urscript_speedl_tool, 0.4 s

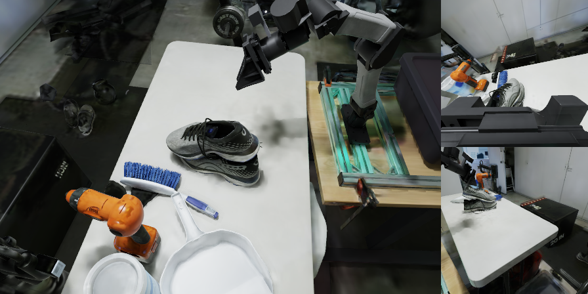R 60 513 582, -85 52 -9, 9 32 94, 50. Camera 768, 1 81 58, 100 -1 0

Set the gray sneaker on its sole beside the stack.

speedl(in_tool([0.005, -0.061, 0.047, 0.05, 0.05, 0.11]), a=5)
rq_move(85)
